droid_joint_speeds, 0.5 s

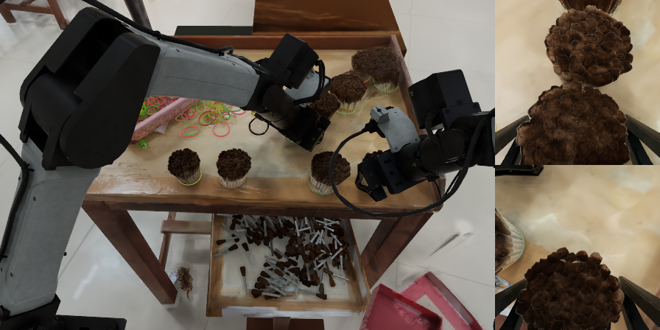R joints 15 86 38 -15 -7 -13, 304 -203 37, 41 24 -88, 51 -86 0, 90. L joints -41 131 94 -17 -1 -1, 426 -62 27, 44 -37 -82, -64 -77 0, 95. Camera -80 -2 554, 61 6 -79, 6 -100 -3

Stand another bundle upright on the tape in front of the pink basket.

[0.01, 0.00, 0.00, 0.00, 0.00, 0.00, 0.09, -0.01, 0.01, 0.03, -0.03, -0.02, -0.02, 0.66]
